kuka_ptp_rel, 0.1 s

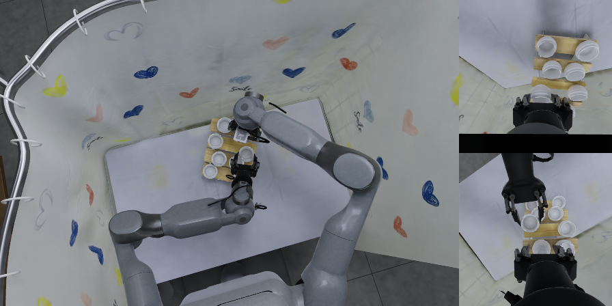R joints 49 56 -98 80 13 18 -67, 558 -189 244, 4 0 -100, 51 86 2, 69. L joints -4 -81 67 -99 78 -9 70, 483 -182 205, 66 -32 -68, 39 92 -5, 61. Camera 245 -47 1587, 19 -5 -98, -27 -96 0

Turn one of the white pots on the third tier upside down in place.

R: PTP_REL {A1 -0.03, A2 -1.88, A3 0.60, A4 -0.92, A5 2.97, A6 0.96, A7 -0.54}
R: GRIP(67.9)
L: PTP_REL {A1 0.81, A2 0.53, A3 -2.14, A4 -0.74, A5 -1.73, A6 0.62, A7 -0.07}
L: GRIP(49.9)
